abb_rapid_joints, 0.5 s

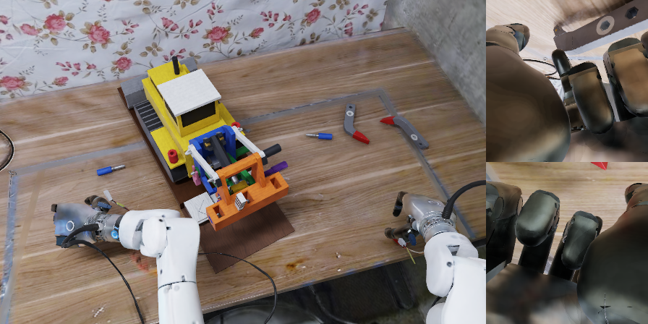R joints -97 -3 1 -144 -93 -32 46, 346 -334 80, 41 24 -88, -66 74 -10, 33, tips 50 -132 244, 52 -176 243, 48 -134 149, 70 -130 139, 78 -143 115. L joints 46 -14 6 -83 40 61 39, 604 322 56, 69 14 -71, -14 99 5, 28, tips -26 138 239, -26 174 238, -7 147 143, 14 148 139, 24 161 123. Camera 64 92 893, 54 -16 -83, -29 -96 0
T_ROB_R: MoveAbsJ [-96.7,-3.1,0.9,-144.4,-93.4,-32.3,46.5], vmax, fine, tool0;
T_ROB_R: g_MoveTo 33.2;
T_ROB_R: Set_thumb [50.1,-131.8,243.8];
T_ROB_R: Set_index [52.1,-176.1,242.9];
T_ROB_R: Set_middle [48.3,-134.0,149.2];
T_ROB_R: Set_ring [70.2,-130.1,139.1];
T_ROB_R: Set_little [78.3,-142.9,115.4];
T_ROB_L: MoveAbsJ [45.7,-14.0,5.5,-82.7,40.2,61.4,39.2], vmax, fine, tool0;
T_ROB_L: g_MoveTo 28.1;
T_ROB_L: Set_thumb [-25.5,137.7,238.5];
T_ROB_L: Set_index [-25.6,173.7,238.4];
T_ROB_L: Set_middle [-6.8,147.5,142.7];
T_ROB_L: Set_ring [13.8,148.2,139.1];
T_ROB_L: Set_little [24.2,161.2,122.7];

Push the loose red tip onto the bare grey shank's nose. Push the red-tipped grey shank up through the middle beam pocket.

T_ROB_R: MoveAbsJ [-93.8,-0.8,-0.3,-141.9,-98.0,-35.1,52.1], vmax, fine, tool0;
T_ROB_R: g_MoveTo 35.4;
T_ROB_R: Set_thumb [50.3,-132.3,243.6];
T_ROB_R: Set_index [52.3,-175.4,242.6];
T_ROB_R: Set_ring [70.2,-130.1,139.0];
T_ROB_L: MoveAbsJ [42.7,-13.9,5.2,-79.2,38.5,62.4,41.4], vmax, fine, tool0;
T_ROB_L: g_MoveTo 31.1;
T_ROB_L: Set_thumb [-25.4,137.9,238.4];
T_ROB_L: Set_index [-25.5,173.5,238.3];
T_ROB_L: Set_middle [-6.8,147.5,142.6];
